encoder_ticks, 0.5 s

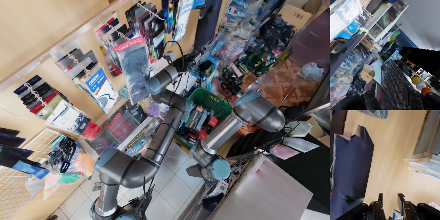R joints 17 -49 111 -121 4 -137, 544 -727 122, 97 25 7, -23 93 -28, 31. L joints 35 -51 54 -180 -111 -222, 562 -421 565, 25 -97 -6, -69 -22 69, 51. Camera 139 -9 1252, 31 -16 -94, -47 -88 0
2237,1486,3310,668,2096,493,31,2445,1469,2667,-1,789,-479,51

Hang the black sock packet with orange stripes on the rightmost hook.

2092,1385,3545,588,1805,800,32,2445,1469,2667,-1,789,-479,50
